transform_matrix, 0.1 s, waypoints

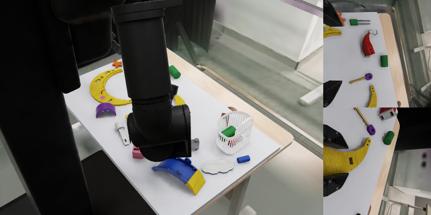R 302 -34 27, 74 45 -50, 51 -86 -1, 55. L 245 267 177, 56 -14 -82, -26 -97 0, 107. Camera -320 -720 898, 45 58 -68, 79 -61 0
right matrix: 0.438 0.510 0.741 0.302 0.248 -0.860 0.446 -0.034 0.864 -0.012 -0.503 0.027; gripper: 0.055
left matrix: 0.791 -0.255 0.556 0.245 -0.210 -0.967 -0.144 0.267 0.575 -0.003 -0.818 0.177; gripper: 0.107

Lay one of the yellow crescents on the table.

right matrix: 0.434 0.512 0.741 0.302 0.256 -0.859 0.444 -0.033 0.864 -0.003 -0.504 0.020; gripper: 0.014
left matrix: 0.791 -0.254 0.556 0.245 -0.211 -0.967 -0.142 0.267 0.574 -0.005 -0.819 0.177; gripper: 0.108
